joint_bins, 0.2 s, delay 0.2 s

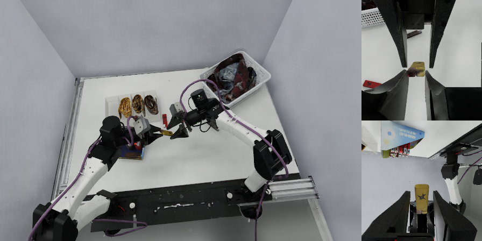R joints 31 93 70 -20 -67 -44, 253 20 204, -23 93 -28, -96 -26 -5, 40. L joints -25 61 41 6 49 13, 239 62 241, 27 -95 -16, -96 -26 -4, 23. Camera -128 -1 987, 48 -3 -87, -9 -100 -2

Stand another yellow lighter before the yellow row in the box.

124 128 130 120 125 122 115 128 128 128 128 128 128 33
